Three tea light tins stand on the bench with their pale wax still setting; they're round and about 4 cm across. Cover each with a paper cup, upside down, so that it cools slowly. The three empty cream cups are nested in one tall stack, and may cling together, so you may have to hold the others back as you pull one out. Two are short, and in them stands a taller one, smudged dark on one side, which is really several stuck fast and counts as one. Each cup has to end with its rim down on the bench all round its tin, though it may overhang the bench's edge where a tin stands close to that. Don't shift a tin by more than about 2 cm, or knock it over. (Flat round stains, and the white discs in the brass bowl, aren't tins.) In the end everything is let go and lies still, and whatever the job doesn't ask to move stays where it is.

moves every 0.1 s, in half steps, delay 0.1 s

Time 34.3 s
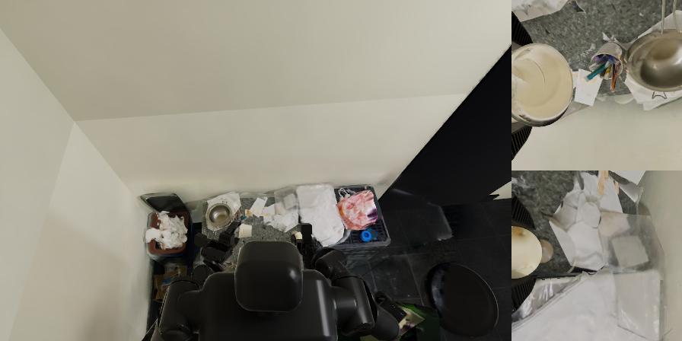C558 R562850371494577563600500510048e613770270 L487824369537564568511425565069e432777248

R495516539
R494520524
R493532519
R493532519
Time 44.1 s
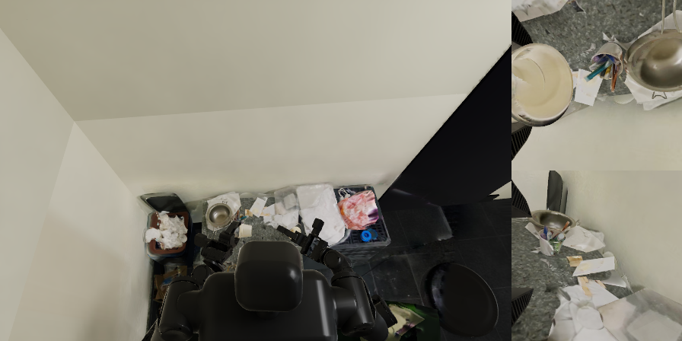C558 R536839374432545558554584499072e605775268 L487824369537564568511425565069e432777248

R448470487496504541500
R448470487496504541500
R450472485496502538500
R447472485496502538500
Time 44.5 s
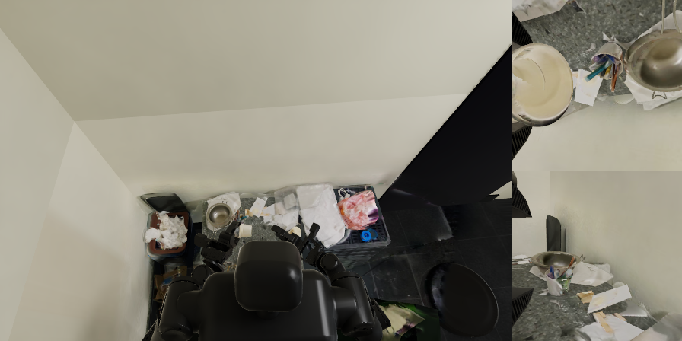C558 R526833372424526559529596495072e600777266 L487824369537564568511425565069e432777248

R447474488496504538500
R443474489496504541500
R441478493496502541500
R441484496497502540500
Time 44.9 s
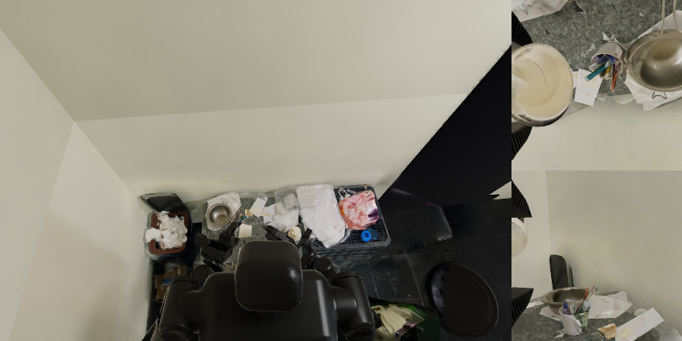C558 R516828369421506561501600492072e593779267 L487824369537564568511425565069e432777248

R442486500497502527500
R446490499498500515500
R456486501501500510500
R463490500501502504494
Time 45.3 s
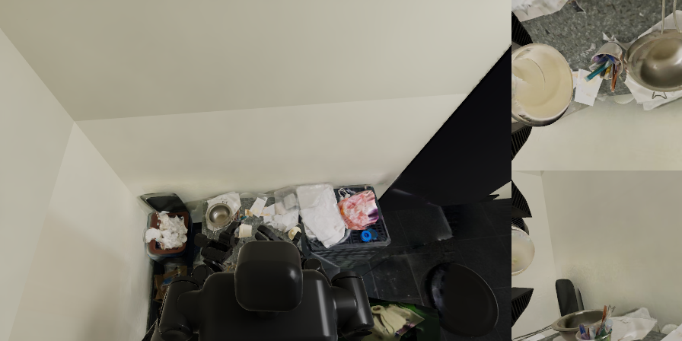C558 R505826369421494561484598490072e586782270 L487824369537564568511425565069e432777248

R469490501501500502494e504500510
R472490498501500502491e512498514
R477492499501498502494
R476490497
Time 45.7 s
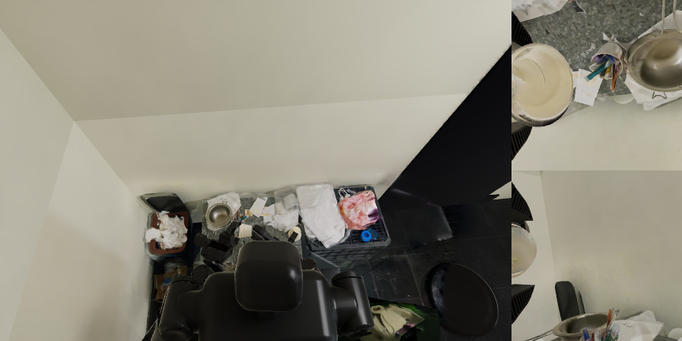C558 R500825369422493562484598491065e585782271 L487824369537564568511425565069e432777248

R480490502
R479492500
R482490500e505498509
R487492501501500502494e509498511
